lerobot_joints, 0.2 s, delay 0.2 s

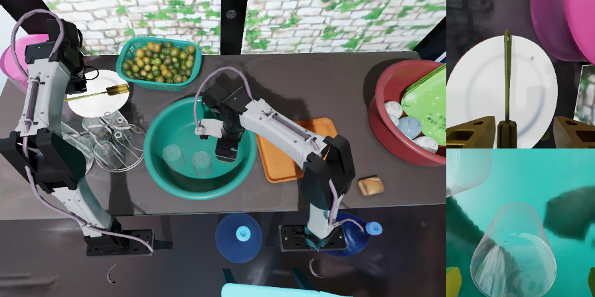R joints 42 113 99 -72 -2 -36, 290 -42 124, 3 10 -99, 98 -21 1, 82. L joints 7 118 119 -63 -29 -98, 477 448 222, 34 53 -77, 83 21 52, 38. Camera -24 -17 823, 39 -1 -92, -3 -100 0
{"right_j1.pos": 41.9, "right_j2.pos": 112.6, "right_j3.pos": 99.0, "right_j4.pos": -71.5, "right_j5.pos": -2.4, "right_j6.pos": -36.1, "right_grip.pos": 87, "left_j1.pos": 6.8, "left_j2.pos": 117.8, "left_j3.pos": 118.8, "left_j4.pos": -63.4, "left_j5.pos": -28.8, "left_j6.pos": -97.6, "left_grip.pos": 40}

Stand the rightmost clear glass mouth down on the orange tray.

{"right_j1.pos": 42.4, "right_j2.pos": 112.5, "right_j3.pos": 91.8, "right_j4.pos": -66.3, "right_j5.pos": -2.3, "right_j6.pos": -34.6, "right_grip.pos": 86, "left_j1.pos": 11.0, "left_j2.pos": 124.3, "left_j3.pos": 113.9, "left_j4.pos": -53.5, "left_j5.pos": -25.8, "left_j6.pos": -92.0, "left_grip.pos": 40}
